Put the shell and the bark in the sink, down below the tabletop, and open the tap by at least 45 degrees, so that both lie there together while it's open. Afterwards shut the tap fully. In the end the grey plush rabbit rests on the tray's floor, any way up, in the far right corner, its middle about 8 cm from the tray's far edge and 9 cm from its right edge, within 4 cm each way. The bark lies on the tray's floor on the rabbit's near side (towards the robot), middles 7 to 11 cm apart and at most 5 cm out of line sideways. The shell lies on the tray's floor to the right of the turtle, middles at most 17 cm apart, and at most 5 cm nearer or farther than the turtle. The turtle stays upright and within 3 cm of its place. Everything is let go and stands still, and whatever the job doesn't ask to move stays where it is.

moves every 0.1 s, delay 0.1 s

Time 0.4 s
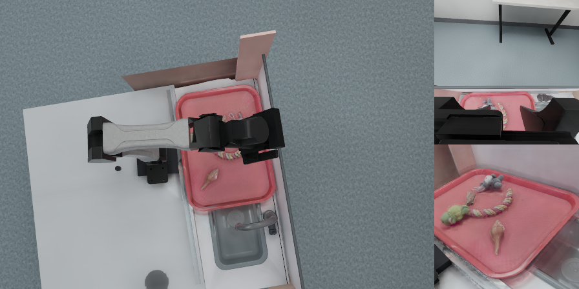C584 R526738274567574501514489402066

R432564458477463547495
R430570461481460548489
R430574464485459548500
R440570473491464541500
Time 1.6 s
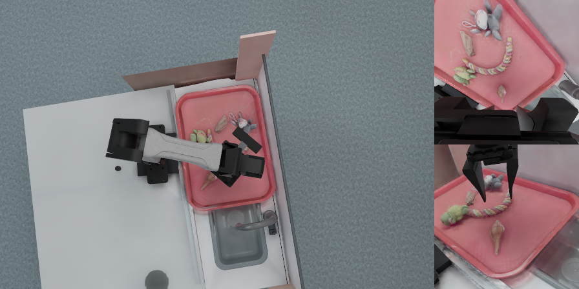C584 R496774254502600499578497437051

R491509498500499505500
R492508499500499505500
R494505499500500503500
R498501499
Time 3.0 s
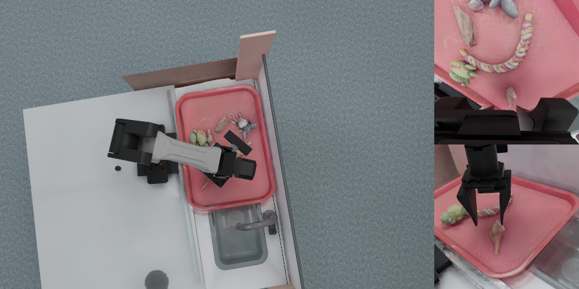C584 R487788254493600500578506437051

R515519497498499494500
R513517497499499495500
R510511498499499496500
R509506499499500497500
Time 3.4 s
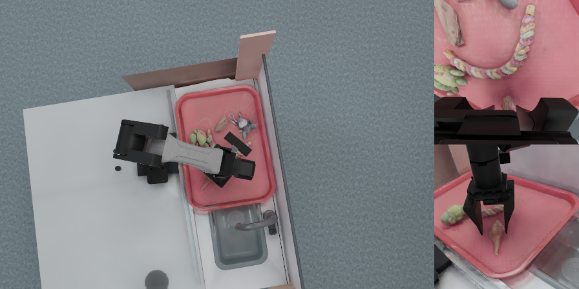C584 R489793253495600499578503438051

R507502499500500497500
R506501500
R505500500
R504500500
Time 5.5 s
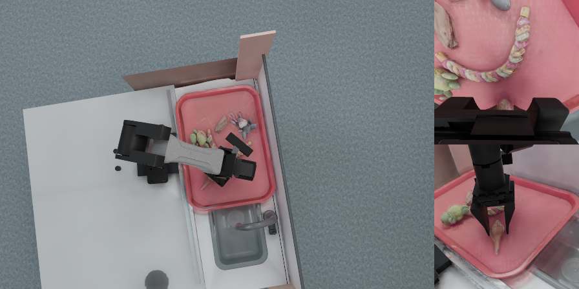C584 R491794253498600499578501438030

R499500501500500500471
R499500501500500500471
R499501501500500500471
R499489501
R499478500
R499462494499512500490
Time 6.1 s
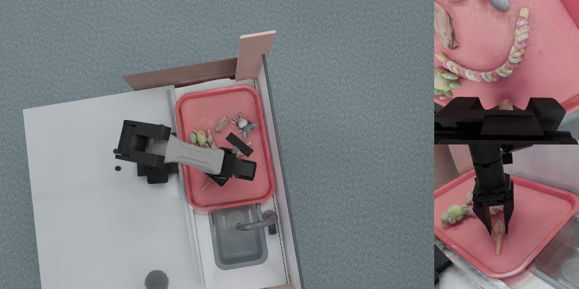C584 R490792253497600499578502438030

R498449487499525499490
R493457478499541500490
R487471474499553501490
R481484475501559503490
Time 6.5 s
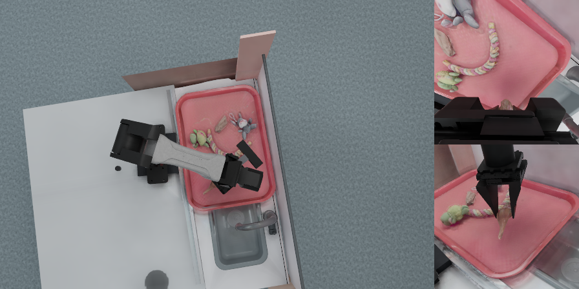C584 R494779245502600497554496416030

R481490476502562504490
R486491475501563503490
R490490474500564502490
R494494468500564501490
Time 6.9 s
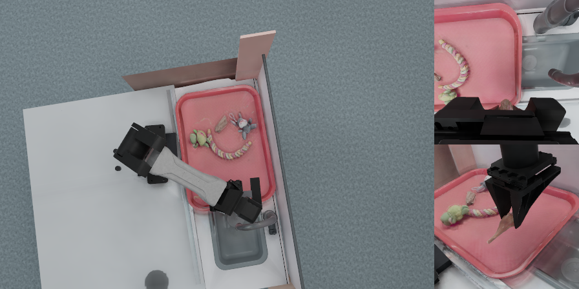C584 R490776236499600498502498400030

R496498463500564501490
R500507450500564500490
R504514441500564500490
R514523433499564499490
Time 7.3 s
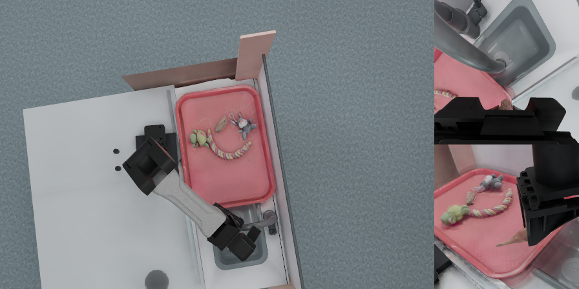C584 R490777218498600499434498425030

R522529429498563499490
R542538456498552498490
R558544484498542498490
R549551505499527499490
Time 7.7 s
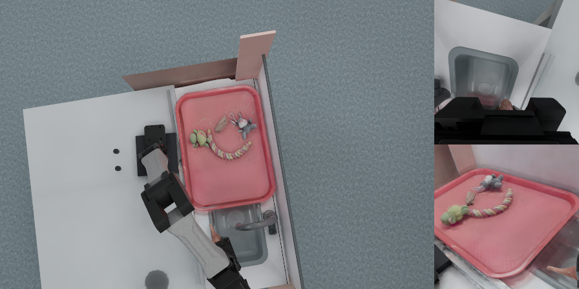C584 R496787199497600499406497466030

R537555510499517499490
R520549503498511499490
R507542499498508499490
R502532497498505499490
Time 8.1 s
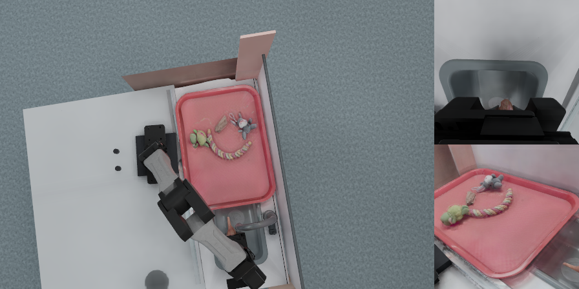C584 R507804203497600500402497482030

R501526497498503499490
R500518498
R499513499
R498509501
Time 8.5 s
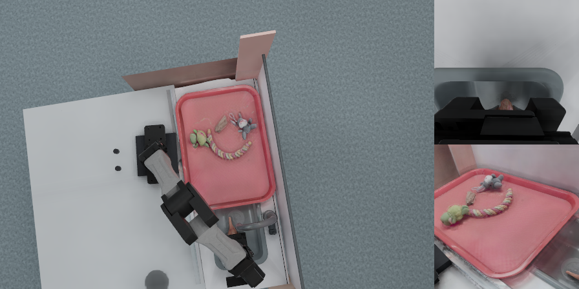C584 R508808201499600498401498483030

R497507502
R496507503
R495507504501502502490
R495506504
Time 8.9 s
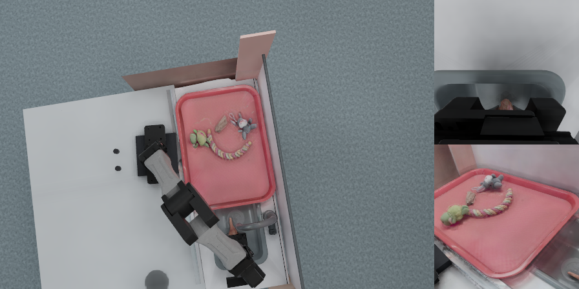C584 R508809201499600497401499484030

R496505503
R498502500
R498502500
R498502500
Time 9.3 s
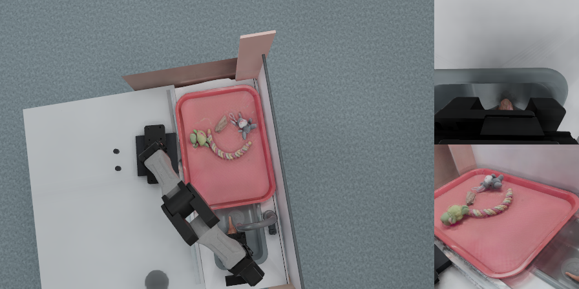C584 R507810202498600498401498485030

R498502500
R498501500
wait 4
R499501500500499501516
R500499500500499500516
R501498500500499500516
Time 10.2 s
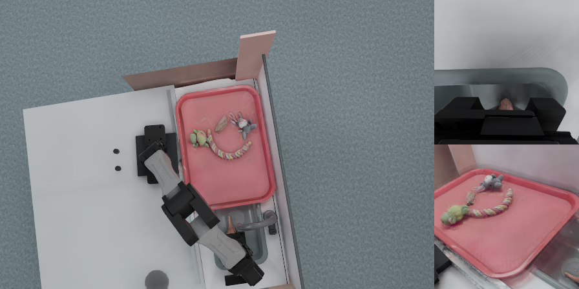C584 R506810202497600498401496485044

R502497500
R503487499
R503478500
R501456499
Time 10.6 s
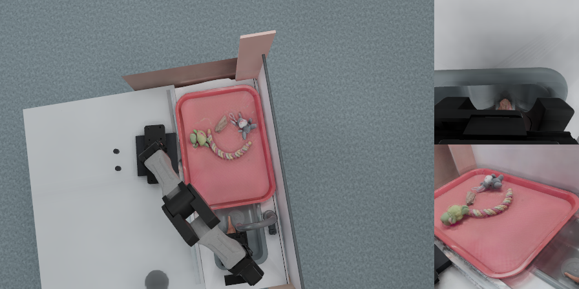C584 R506810203495600499401495485045

R502435496
R481427487497498495500
R459428480495496492500
R453442511493491489500
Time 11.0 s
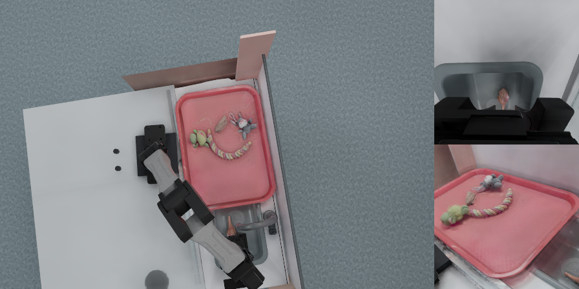C584 R503798200496600498401496484045

R458459546492485488500
R483471577491480487500
R508474581489478483500
R526476573485480480500
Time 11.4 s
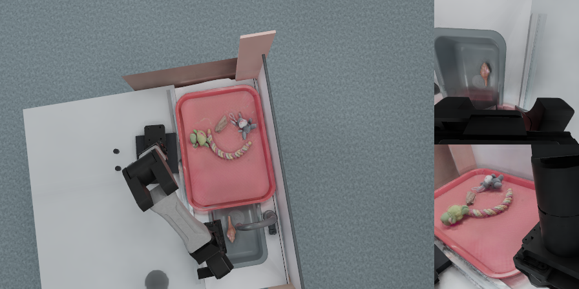C584 R486787217502600494403501475045

R529478571484483479500
R531482573485486481505
R530485575487489482505
R530487574487492484506
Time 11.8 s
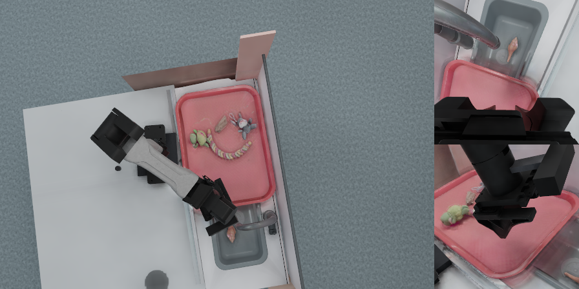C584 R493782247523596482415511448049

R528489574488496484500
R528489573488498485500
R527489572488500484500
R527489570488502484500
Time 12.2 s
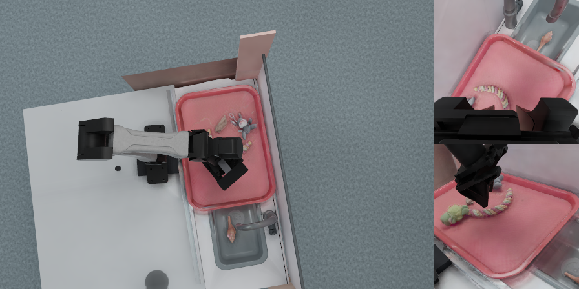C584 R500781274536590476428510431051

R530487570488503483500
R531483562490504483500
R528482554491504483500
R519484531494505486500
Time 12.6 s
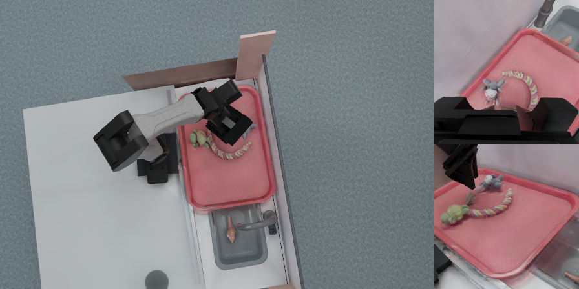C584 R507781297547582467435507424051

R511487513495504490500
R505489501497503493500
R503490500499502495500
R503491502500501497500
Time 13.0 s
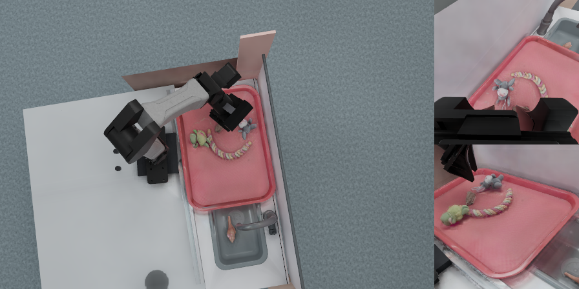C584 R509780299551576461433507426051

R502492504
R502492505
R502493505
R502495504
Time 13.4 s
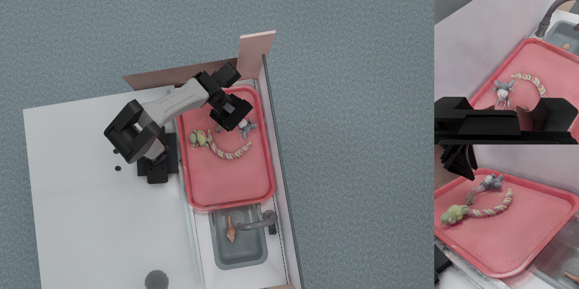C584 R510778300552576460433508426051

R500497502
R500498501
hold
R501498501
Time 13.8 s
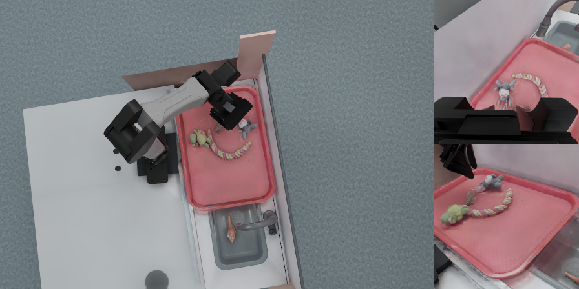C584 R510778300552576460433508426051

hold
R506506500
R511513498
R515518496
R516524493
R513525491
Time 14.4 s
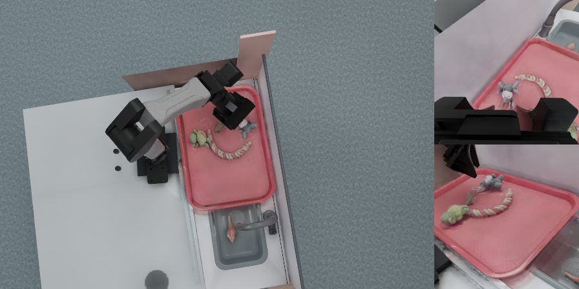C584 R513779300554575461433510427051

R510524492
R508521494
R507520495
R503518496
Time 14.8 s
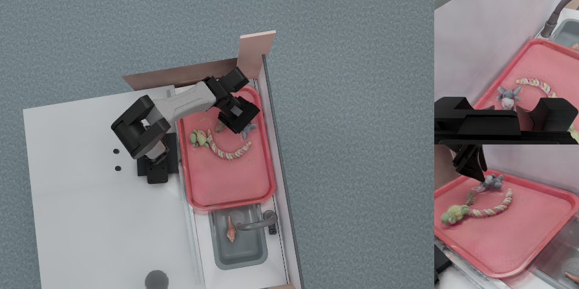C584 R517783298554574460432510427051

R500515497
R498513498501499502500
R497512498
R496512497501499503500
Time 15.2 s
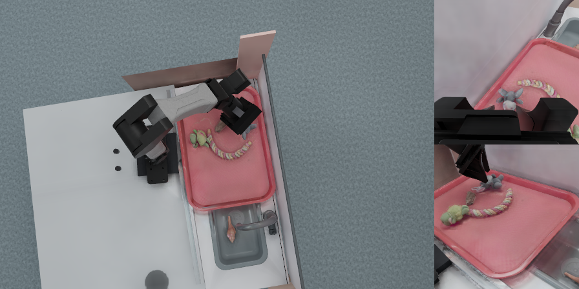C584 R518784298555574461433512427051

R496512497500499504500
R496510497500499503500
R497506499
R498503500
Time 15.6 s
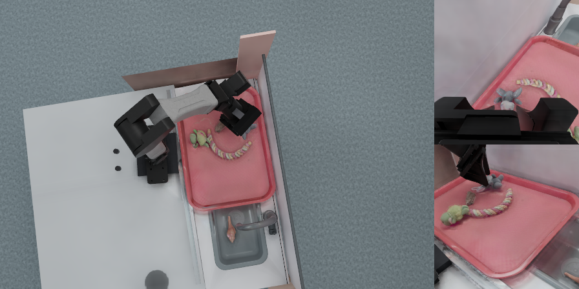C584 R517787297554575461433510426051

hold
hold
hold
hold
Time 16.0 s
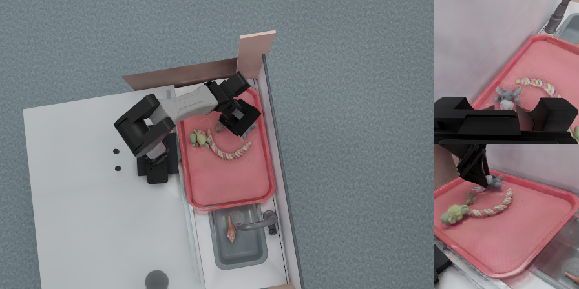C584 R517787297553576462434510426051

hold
R500500499500500500460
R500500499500500500460
R500500499500500500462
R500500499500500500481
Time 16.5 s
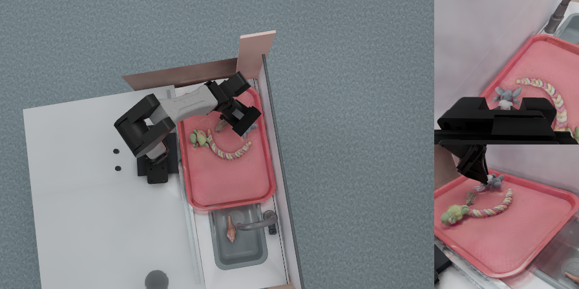C584 R517787297554575462433510426019

R500500500500500500482
R500499500500500500482
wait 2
R498488501
R496476502
R495459487501493502490
R496445472502485502490
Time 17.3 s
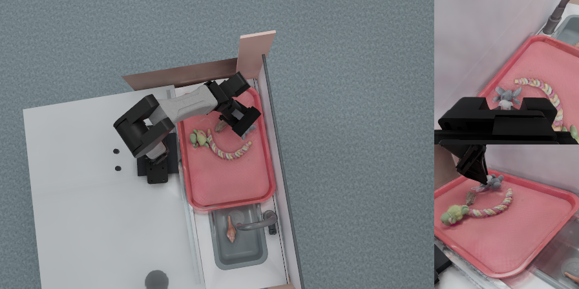C584 R516785296552576462434508425019

R500454444502473502490
R501475425500463503490
R499498418497454504490
R502505425496446502490
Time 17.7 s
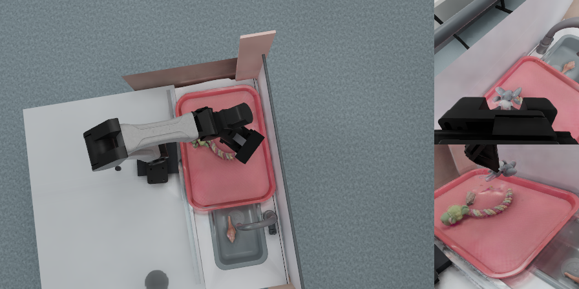C584 R517773275557578473444513419019

R512511448497446497490
R520518465498449491490
R521526491498460492490
R519527504499472492490
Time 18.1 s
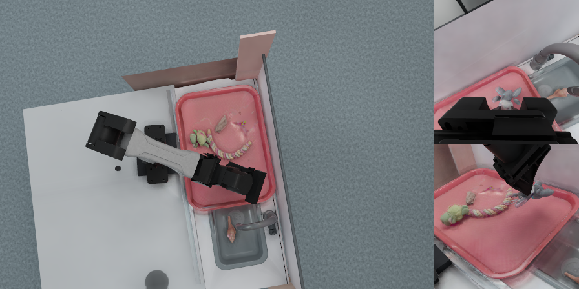C584 R517779252559580495475513404019

R516519508498483492490
R516513505498490493490
R514505502498494494490
R512500501498496495490
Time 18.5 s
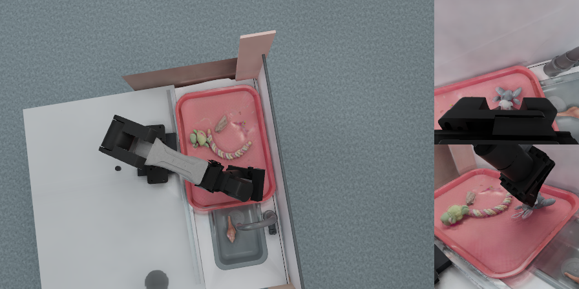C584 R520787254562578506493514401019

R507499502499498497490
R504500503
R503501504
R502501504
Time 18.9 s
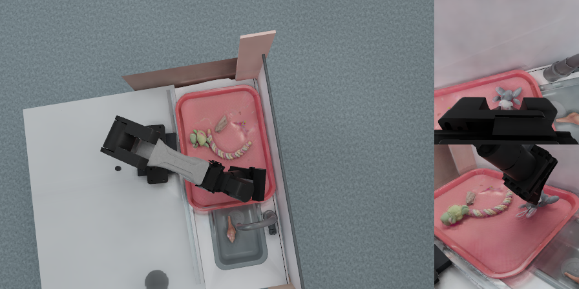C584 R521787253564576506494513401019

R502501503
R501501502
hold
hold
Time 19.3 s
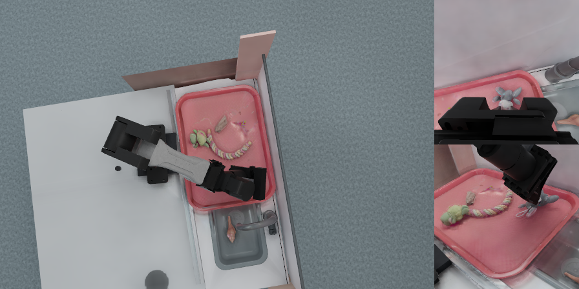C584 R522787254564576507495513401019

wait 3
R500500500500500500536
R500499500500500500536
R499499500500500500533
R500499500500500500511
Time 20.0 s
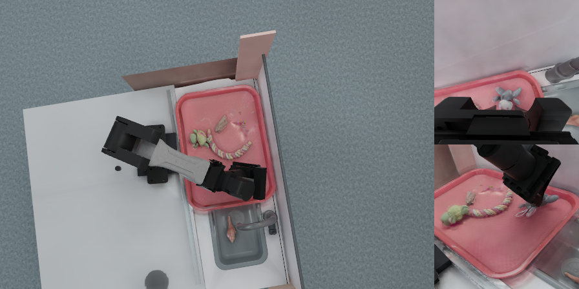C584 R522787254564576507495513401050

R494489500
R488480499
R473464512497492502500
R461452525493484504500
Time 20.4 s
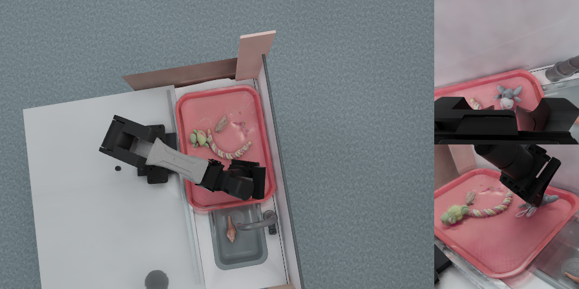C584 R520785255564576508496513401053

R455463549487471509500
R452481569483460515500
R451507575480454524495
R452520566476455529495
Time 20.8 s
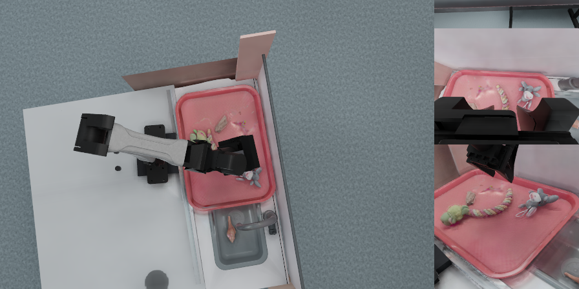C584 R510773274557579520529502404052

R464520547476462526500
R476516535478467522500
R486509520483476515500
R493504511488483510500
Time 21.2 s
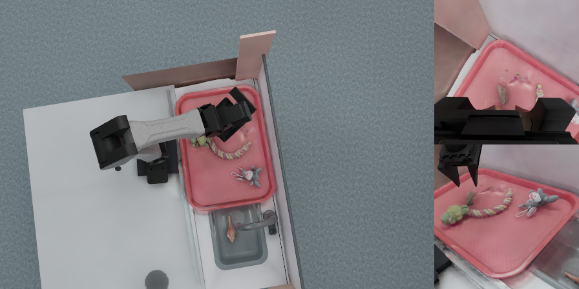C584 R498782297519596521572501431047

R497498502492490505500
R500495497495495502500
R501494495497498500500
R502494495
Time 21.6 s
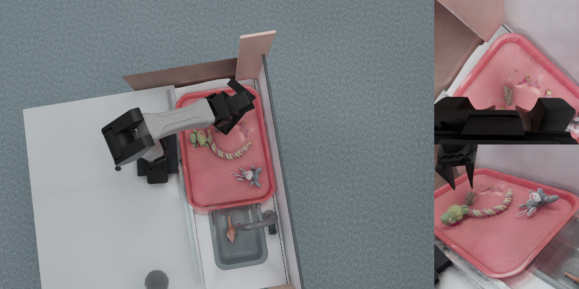C584 R496783298512598518577502437047

R503494496
R504494496
R504495497
R503496498
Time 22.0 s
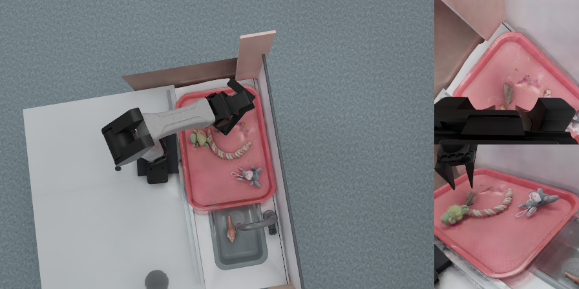C584 R496782297512598517578501437047

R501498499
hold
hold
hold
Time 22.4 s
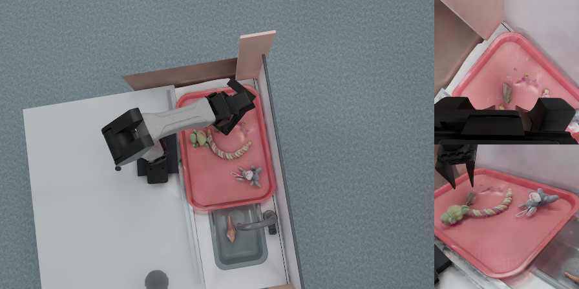C584 R496782297512598516578500438047

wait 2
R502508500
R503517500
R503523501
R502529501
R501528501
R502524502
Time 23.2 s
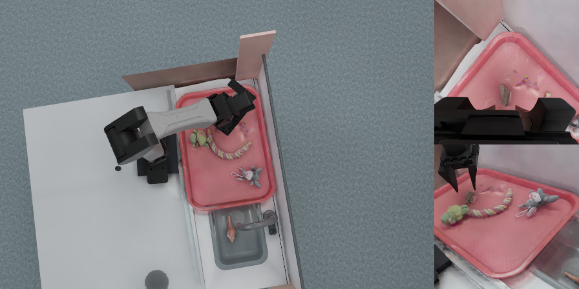C584 R497786297513598516578500438047

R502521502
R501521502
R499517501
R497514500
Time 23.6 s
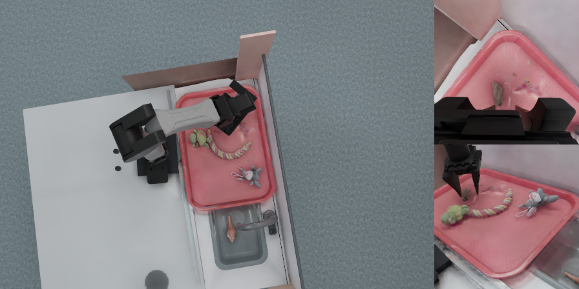C584 R499791298514598517578500438047

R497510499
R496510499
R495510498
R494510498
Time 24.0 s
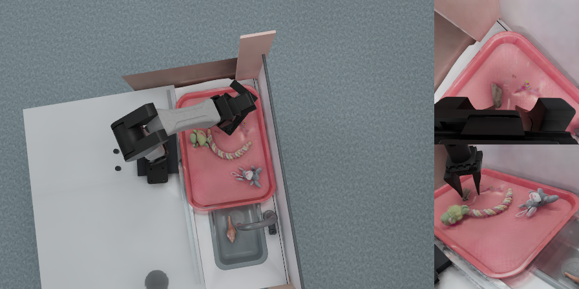C584 R500791298515597517578499438047

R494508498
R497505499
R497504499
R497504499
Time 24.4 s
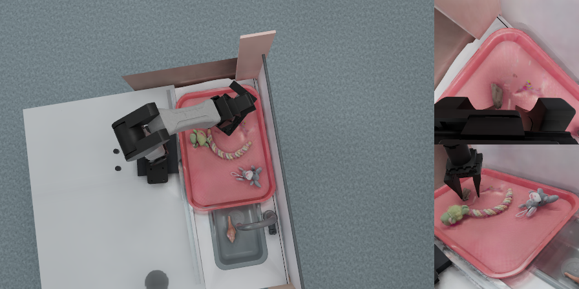C584 R499793298514598517578500438047

R497492503502500499500
R498479507504500497500
R499481519512499491500
R501483530519498485500
R501495528517498487500
R504503523513499491500
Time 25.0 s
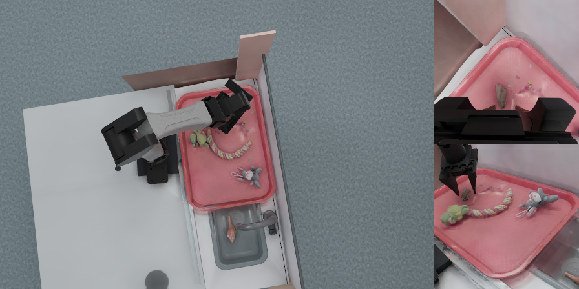C584 R497791302522594526579499438047

R509505517509500493500
R510506513507500494500
R508503510505499496500
R506500509504499498500
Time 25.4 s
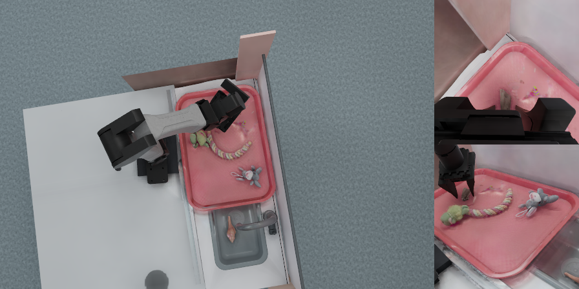C584 R498794304526592530578498437047

R505497508504499498500
R503497507503499499500
R503497507503499499500
R503497507503499499500
R503497507503499499500
